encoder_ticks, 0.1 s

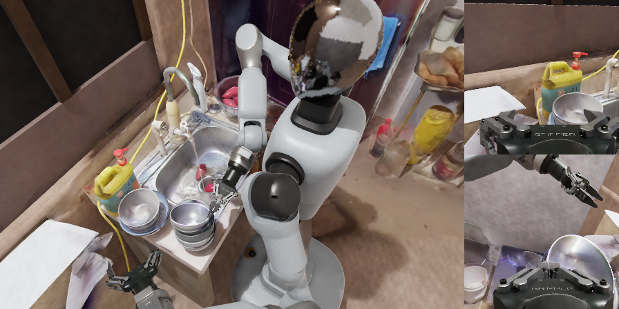R joints -153 -77 85 131 66 -1 29, 183 233 183, 3 92 -39, 96 8 27, 2. L joints 103 -71 -105 -116 -24 30 79, 300 457 242, 88 -38 -28, -40 -92 -1, 102. Camera -116 578 1039, 33 -54 -77, -86 -51 -1
312,1175,3010,3538,2799,2032,2380,2,3216,1237,848,725,1774,2392,2952,102

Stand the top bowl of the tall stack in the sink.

305,1175,3014,3536,2797,2028,2381,0,3216,1237,848,725,1774,2392,2952,102
